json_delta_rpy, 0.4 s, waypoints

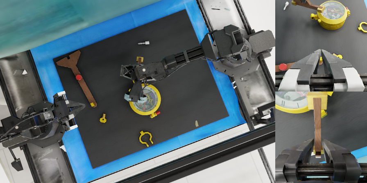R 61 -19 119, 14 -2 -99, 47 88 5, 12. L 2 245 201, 0 -81 -58, -100 -1 1, 0. Camera -108 43 1361, 7 -2 -100, -35 -94 0

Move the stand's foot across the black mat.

{"right": {"position": {"x": -128.5, "y": -43.8, "z": -2.5}, "rotation": {"roll": -3.8, "pitch": 2.4, "yaw": -27.6}, "grip": 0.00}, "left": {"rotation": {"roll": -0.1, "pitch": 0.0, "yaw": 0.0}}}
